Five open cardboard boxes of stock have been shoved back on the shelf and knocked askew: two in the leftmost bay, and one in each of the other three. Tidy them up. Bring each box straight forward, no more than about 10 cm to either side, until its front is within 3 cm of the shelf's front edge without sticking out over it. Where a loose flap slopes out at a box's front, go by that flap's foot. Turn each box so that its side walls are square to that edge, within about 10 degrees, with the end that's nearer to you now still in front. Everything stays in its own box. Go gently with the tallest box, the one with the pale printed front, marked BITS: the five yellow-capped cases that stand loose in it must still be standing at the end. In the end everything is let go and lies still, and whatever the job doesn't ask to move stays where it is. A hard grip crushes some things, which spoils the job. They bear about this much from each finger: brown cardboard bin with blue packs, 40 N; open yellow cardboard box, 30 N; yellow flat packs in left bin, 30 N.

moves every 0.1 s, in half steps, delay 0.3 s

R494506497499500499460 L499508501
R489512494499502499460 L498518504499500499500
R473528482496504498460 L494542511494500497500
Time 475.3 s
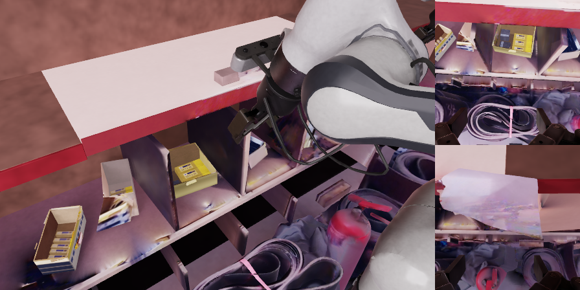C539 R640599479469587538581503558087e717553347 L517602384474590536579499561088e622552277

R456540472493506495460 L488562516492500497500
R431560460490510495460 L482594527488500495500
R411574449489512494461 L477620534483500493500
R397588442486512494473 L474638540481500493500
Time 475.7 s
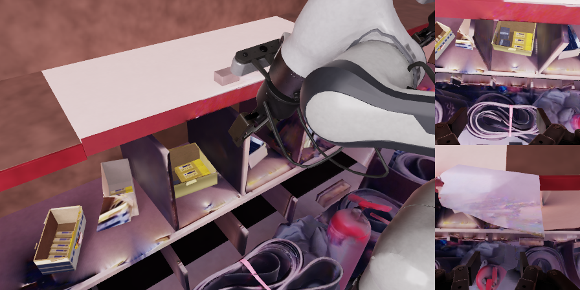C539 R639602477471588537582502558046e716552347 L517606384475590535579499561088e621550278

R393594441485512492489 L471648542478500493500
R391598442485506495500 L468650548478502493500
R388600445486502496500 L463648552478502493500
R387602449486492499500 L460646557481504493500
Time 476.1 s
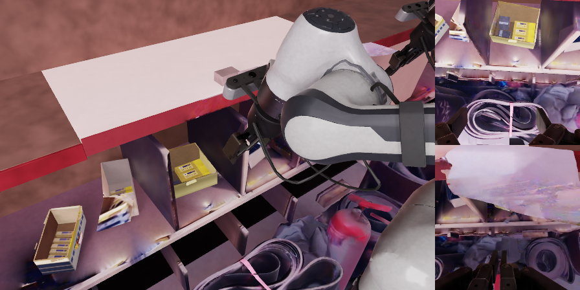C539 R627614469477591534585501553007e714548350 L514624388478593529579500561088e613540287

R385604450487486501500 L456644561482504495500
R383606454489478502500 L448640568486506496500
R383608457490474504500 L444640575487508498500
R382610459490470504500 L441640580490510498500
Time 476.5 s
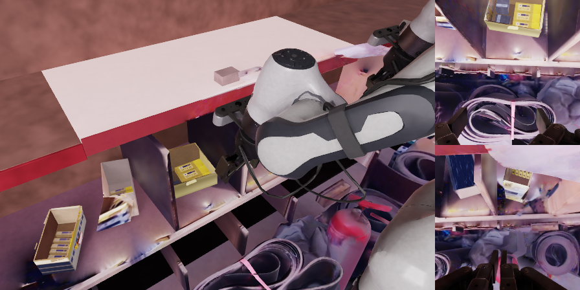C539 R612628462479593530583502555007e708539360 L511645394481596522580502559088e597528305

R382612459490466504500 L439638582490512498500
R380612460491462502500 L435630589496512501500
R377608463491462502500 L429620594501510504500
R377606474493464504500 L424604607511510509500
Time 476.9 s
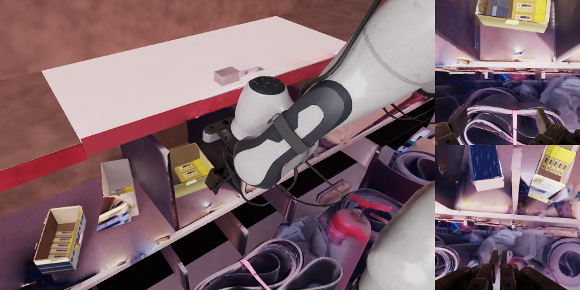C539 R596644456473593524574504567007e696529377 L504664403483597519582504557088e577525329

R379606485493468504500 L423592615516508512500
R386602511498478504500 L420576623523508517500
R392600530503486506500 L413566627527506518500
R399594559508496506500 L409556626532506520500
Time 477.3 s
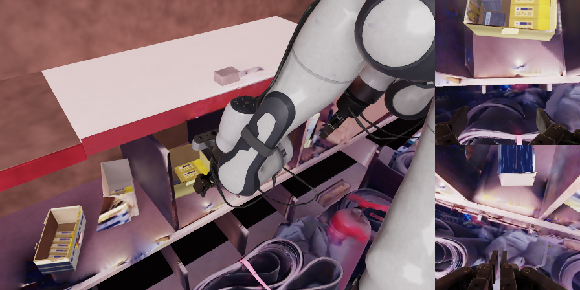C539 R581659451467593516561507579007e677525396 L495680417480595523585505553088e559532349

R406590574510504508500 L409554626532506520500
R410584595514514509500 L421548612529506517500
R414578610517518509500 L431542603525506515500
R417576620519524509500 L449530578519506512500
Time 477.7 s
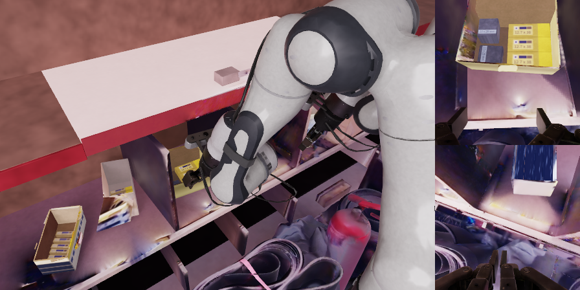C539 R567672457464592517557507582007e656530411 L483687434471588537585506552088e545544361

R419574622519526509500 L462518559514506509500
R419572619521526511500 L475508538508506506500
R419570616519528512500 L486500523507506505500
R428562603516526512500 L492496515504506504500
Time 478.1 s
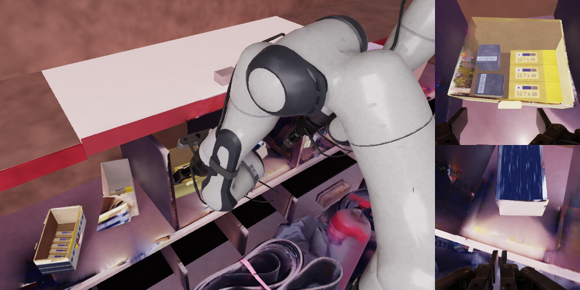C539 R557683473462588529565503576007e637541420 L475693446466582546585506552088e535555367

R436554590515522511500 L497496511503504503500
R448536565511518509500 L498498510
R459522547508514506500 L498498510
R472508528505510506500 L500498508
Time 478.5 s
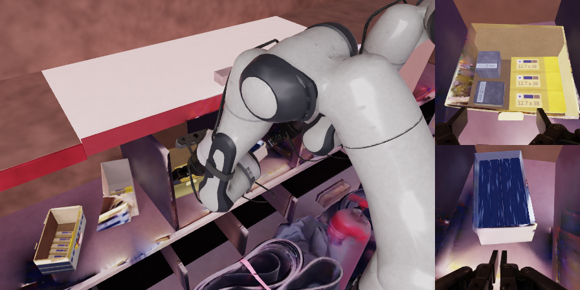C539 R548693489463584540573500568007e624554423 L473693447465581547585507552088e533558368

R481498515504506504500 L500500506
R488494508503506503500
R494492505503506503500
R496492504501506501500
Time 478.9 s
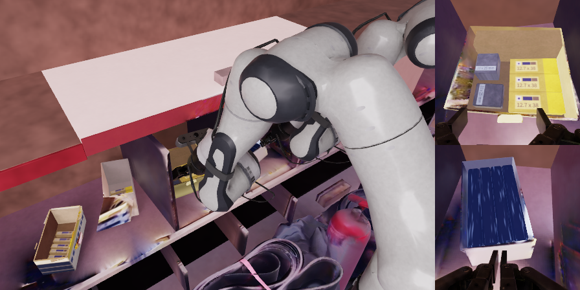C539 R544697494463582544575499566007e618561424 L473693449465580548586507551088e533558368

R496494504
R496496501
hold
hold
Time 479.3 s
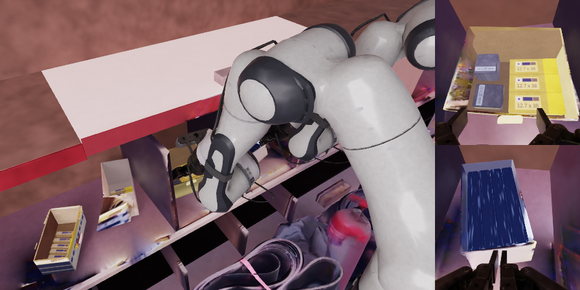C539 R544696495463581545576499565007e618562423 L473693449465580548586507550088e533558368

R501504501
R503504503
hold
hold
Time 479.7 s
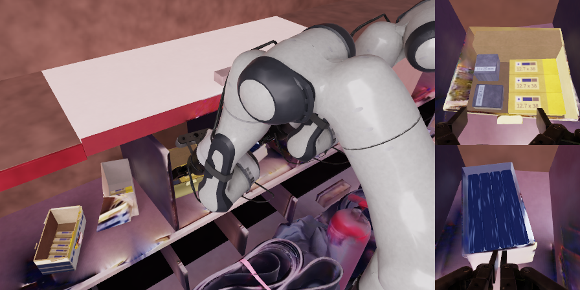C539 R543696494463581546577499564007e617562422 L473693449465580548586507550088e533558368

hold
hold
hold
R494502505 L495504507
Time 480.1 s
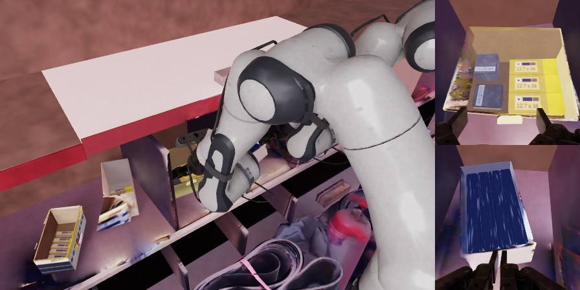C539 R543696495463581546577499564007e617562422 L473693449465580548586507550088e533558368

R488506511 L492506515
R470516527 L483518537500502500500
R457526542 L474530558
R452536549497500500500 L474546564495504494500
R451542550494502497500 L474558561490504492500
R464544538485502489500 L481570539481502491500
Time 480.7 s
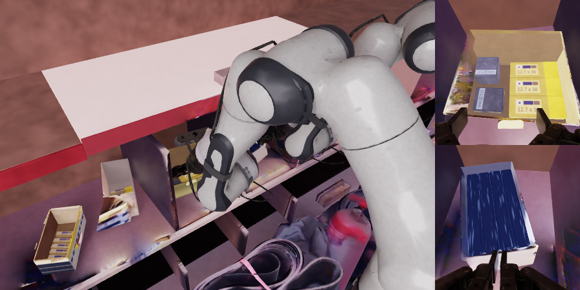C539 R541697497463582545577500564007e616564423 L471693452465580549586507550088e532560369

R476542527480500483500 L485574519475500490500
R485534513477500480500 L493576504471500489500
R490528507477500480500 L497570500471496486500
R494524503484500485500 L503554489474494486500
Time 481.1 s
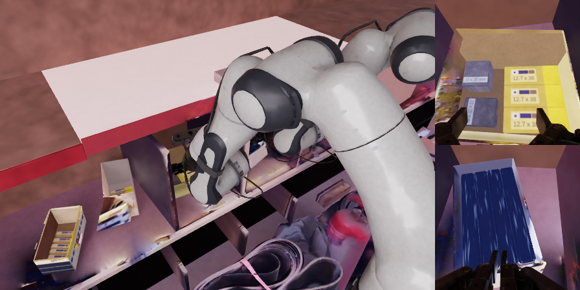C539 R536704502468586539578500563007e613570424 L469702458470585545588506547088e531566373

R497524503491500490500 L508538479478492488500
R501524504496500493500 L519520464485490492500
R504524504497498494500 L531508451489490494500
R504518504 L543502437490488492500
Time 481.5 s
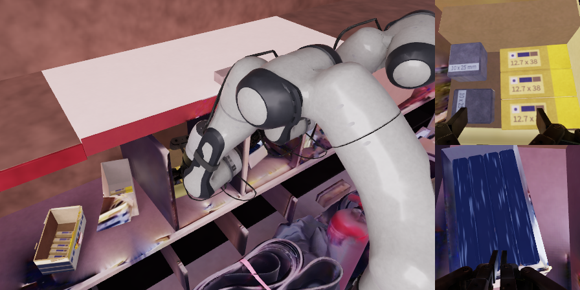C539 R535707502475593529578502563007e612572424 L470711457476591533589507544088e534570378

R504510507 L556500422491486490500
R502504509 L570498410489486488500
R502502509 L579496402489484485500
R504502507 L583494401489484485500
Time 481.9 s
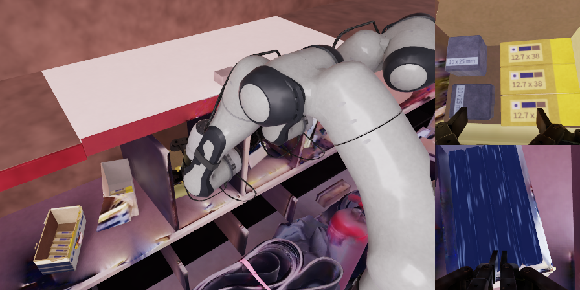C539 R535710502477593527578501563007e612573425 L471712455476592531588507546088e535569379

R504502507 L584492402491482484500
R504502507 L587490405491482484500
R503502506 L586490407492482485500
R501502504 L581488411492482485500
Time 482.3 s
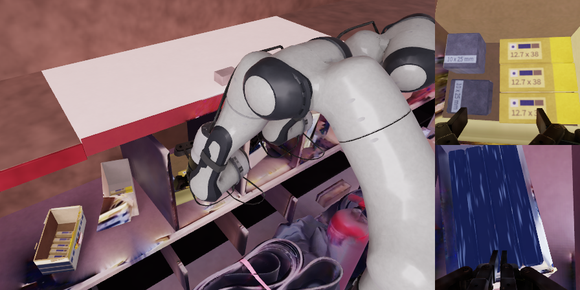C539 R535710502477593527578501563007e612574425 L478711447478593528587505549088e537564377

L575488413492484485500
L568486420494486487500
L561488424494488487500
L550486433493490490500
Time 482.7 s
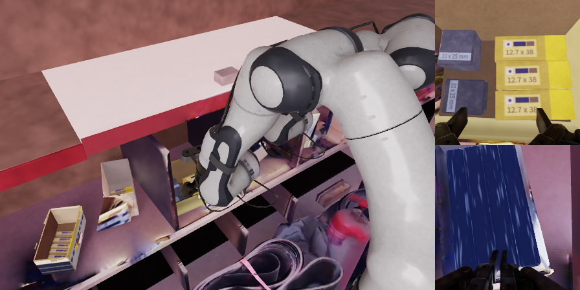C539 R535710503477593527577500563007e612574425 L485711439481595526585503552088e539559375

L543484443495490491500
L534484454495490491500
L527482462496490493500
L521484473496490493500
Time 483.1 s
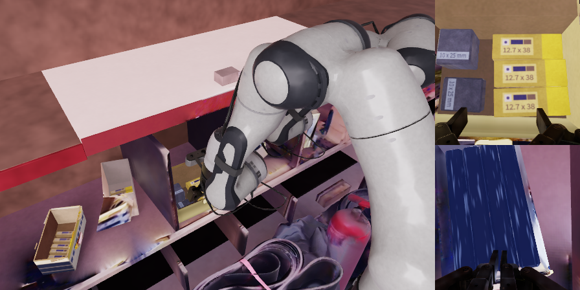C539 R535710503477593527577500563007e612574425 L489710434483595525585502553088e540556372

L515486478496492493500
L512486484496492493500
L509486489496492493500
L506486495496492493500
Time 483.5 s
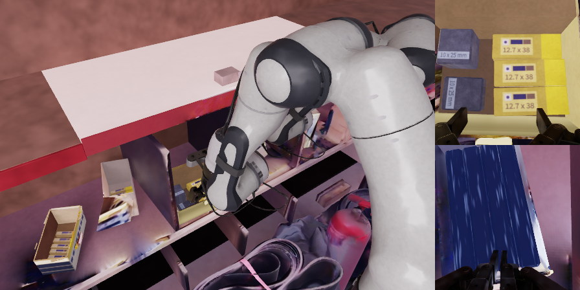C539 R535710503477593527577500563007e612574425 L490709434483595525585501553088e540555372

L503486497495492494500
L503484497496490496500
L502484496496490496500
L505486493497490497500
L503486492497492497500
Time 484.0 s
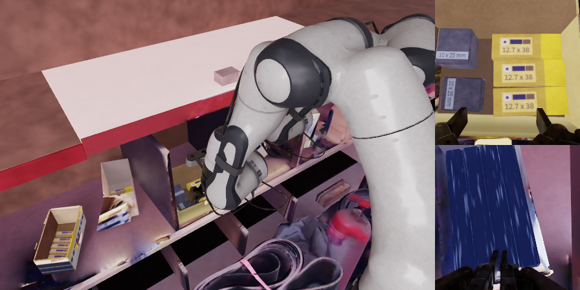C539 R535710503477593527577500563007e612574425 L490709434484596524585501553088e540555372

L505486490497492497500
L505486490497492497500
L505486493497492497500
L505486493497494497500
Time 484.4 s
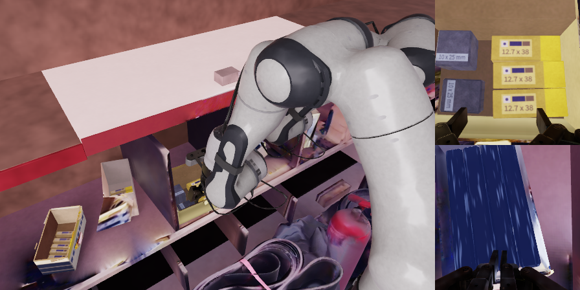C539 R535710503477593527577500563007e612574425 L490709434484596524584501554088e540555372

L504490496
L503494494
L502500493
L502504493
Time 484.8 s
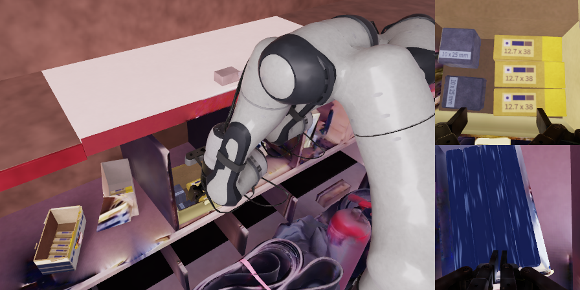C539 R535710503477593527577500563007e612574425 L490707434485596522583500556088e542554372

L503504494
hold
hold
hold
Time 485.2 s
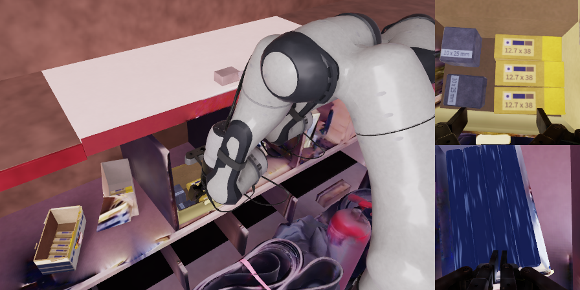C539 R535710503477593527577500563007e612574425 L490707433485596522582500557088e542553372

R504496496 L492490512507500505460
R507494493 L485480525512500508460
R514494485 L484454518521502514460
R521494476 L490434507527502518465
R524496470 L501428472525506515479
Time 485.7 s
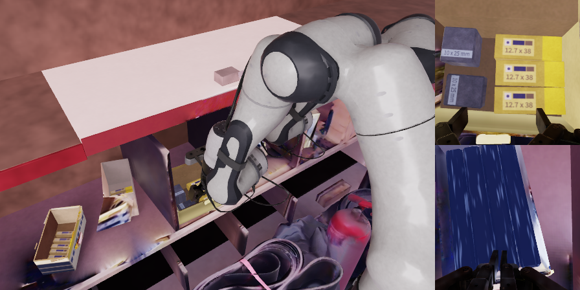C539 R535710503477593527577500563007e612574425 L489706434483596523582501557072e542553371

R529496463499502499500 L510428440516510512490
R529496463 L513436431511512509500
R532496463 L512440424507514507500
R532498461 L514444426507516507500
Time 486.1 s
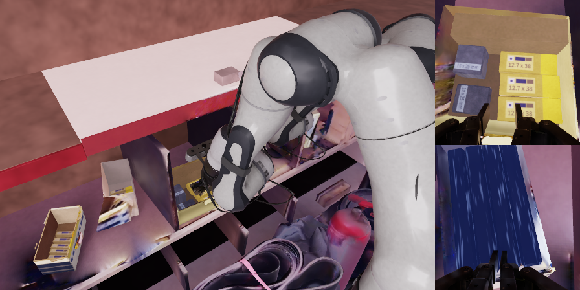C539 R535710501477593528577501563007e612573425 L488699433476591534581500558037e540550365

R532498458 L514448426505516506500
R535498452497504494500 L501450424505516509500
R537498448497504494500 L488450424505514509500
R537498451497504494500 L483456440505512509500
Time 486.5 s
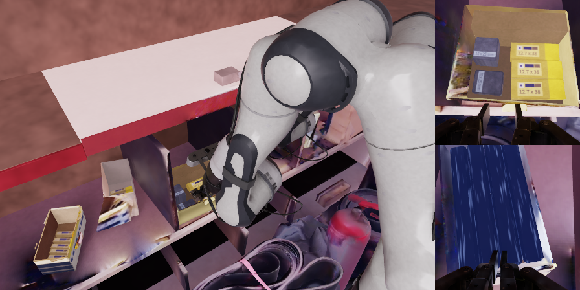C539 R536710499476593528578501563007e612572424 L490692420475590537583501555037e539544354

R538498452497502494500 L466460447507510510500
R538498455497502494500 L451464452508510512500
R539498460497504494500 L449468465507510510500
R538498458497504494500 L436474468506508513500
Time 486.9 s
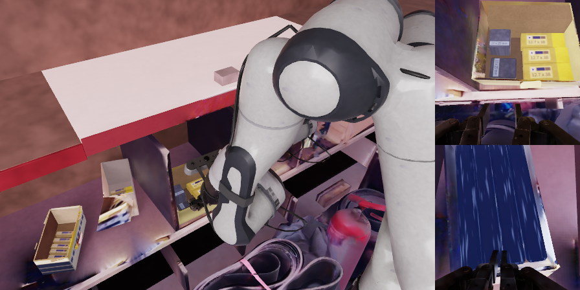C539 R537710495477594527578501562007e612571423 L487688407474589538585502553037e538540344

R538498458497504494500 L423476475506506513500
R538498455497504494500 L413478481508506515500
R538500455497504494500 L402482484508506515500
R538498455497504494500 L395488482508506515500
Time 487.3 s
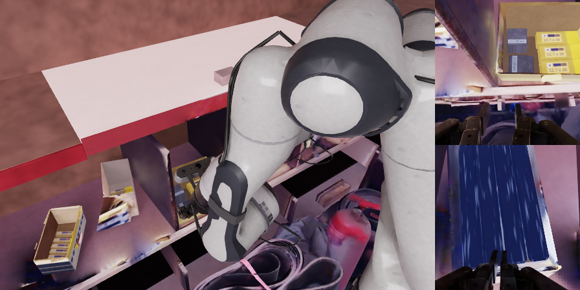C539 R538710492477594526578501562007e613569421 L479685398471587539585505553037e537539336

R539498457497504494500 L392496482506506513500
R539498462499504493500 L417506494507508510500
R537498461499504493500 L415512496505508509500
R537498461497504494500 L409514498508508509500
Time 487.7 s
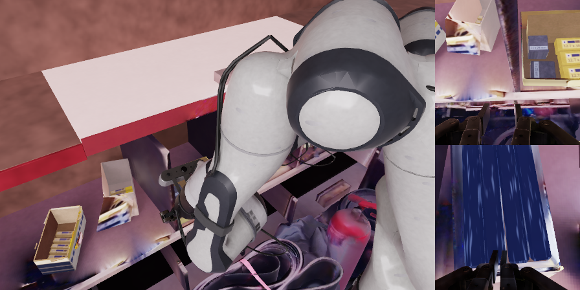C539 R538710489478594526579502561007e613568420 L467681393464585540583509554037e535540332

R538498458497504494500 L402512496507508510500
R538498455497504494500 L391510504508508512500
R538498452497506494500 L386510517509508510500
R538498455497506494500 L402512529509510510500
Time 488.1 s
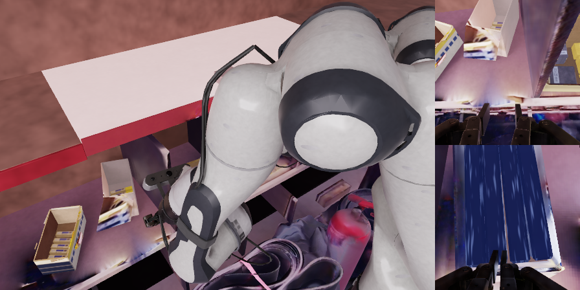C539 R539710487479594526579501561007e613567418 L457680389461582541583512555037e531542328

R536498454497506494500 L407512549511512509500
R536498454497508494500 L409512566512512511500
R536498457497508494500 L417510567512512508500
R538498458497508494500 L420510578512514508500e439572480
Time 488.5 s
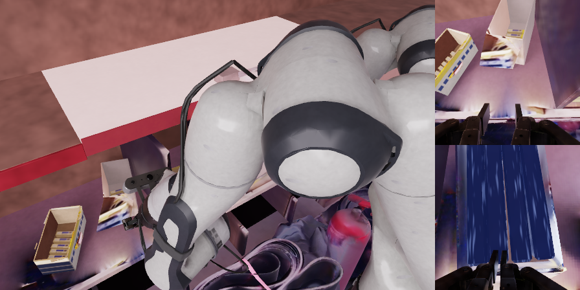C539 R540710483480595525580501560007e613566416 L444680389458580543583514555037e525547324

R539498460496508496500 L423510585514514509500
R540498461495508494500 L422508592514514509500
R539496465496506496500 L438510572511512509500
R540496467496506496500 L438510575511512509500
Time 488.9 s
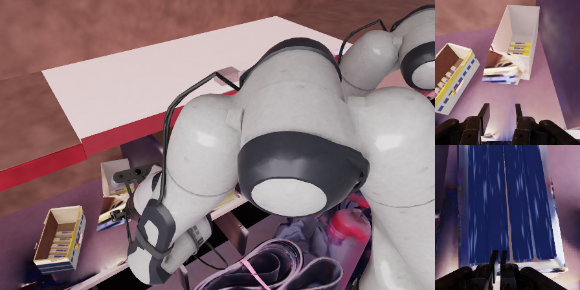C539 R541710480481595526581500558007e612566413 L435680398457577547584514552037e520553324

R541496465497504494500 L438510580511512509500
R541498465497504494500 L435508586511514509500
R540498467497504494500 L444508569510512508500e457572491
R541498468496504496500 L444510564510510508500
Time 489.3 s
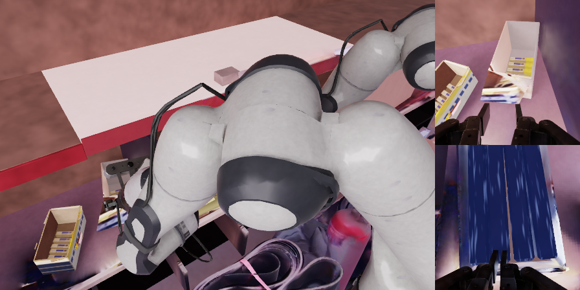C539 R541710478481595525582501558007e613565412 L429679407457574552585514550037e515559325

R540498469496504496500 L449510554510510508500
R540498469496504496500 L451510550508508506500
R540498469496504496500 L454508544508508506500
R538498468496504496500 L457506539508506506500
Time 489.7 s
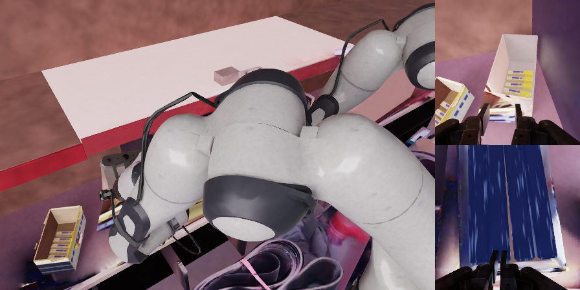C539 R542710477482595525582500558007e613564411 L424679416458572555587514547037e512564326

R537498469496504496500 L461506535508506506500
R535498471496504496500 L466506528507506507500
R531496478497504497500 L471508521505506506500
R528494483 L474508516504506504500
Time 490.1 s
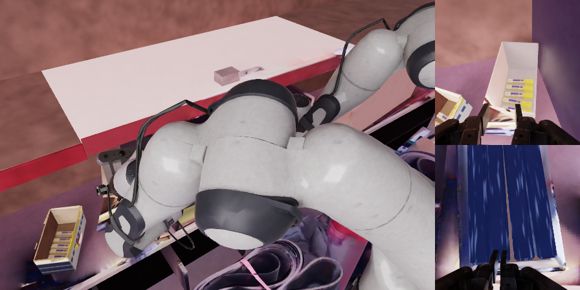C539 R543710476482595525582500558007e613564411 L421679421458570557587514547037e510568326

R525492489 L475506514504506504500
R520492493 L477506513504504504500
R520492493 L477504510504504504500
R520492493 L481508506504504504500
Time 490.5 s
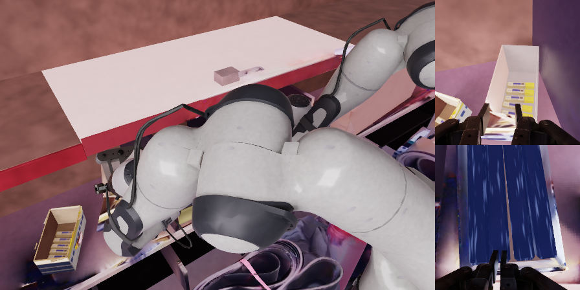C539 R543710476482595525582500558007e613564411 L420680422458570558588514546037e509570326

R520492493 L487508504
R520492493 L494508503
R520492493 L500504503
R517492492 L503498503
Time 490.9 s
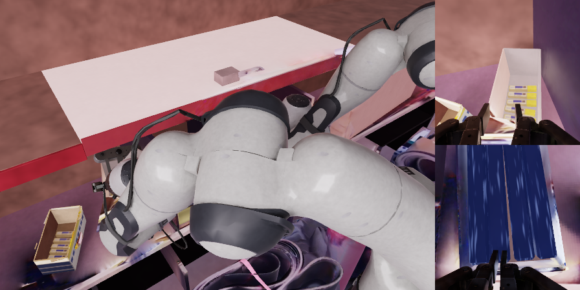C539 R543710476483595524582500557007e613564411 L417680423458568560588516545037e508573325

R515494492 L506494503
R509496495 L504494502
R506498497 L503496497
L503496497
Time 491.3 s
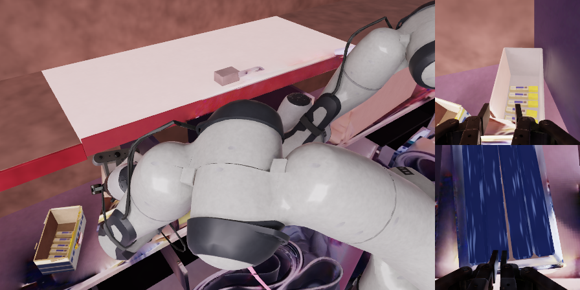C539 R545709475484596524583500555007e614563410 L417681424458568561588515544037e507575324

L503496497
L503496497
R497502503 L503496497
R497502503 L503496497
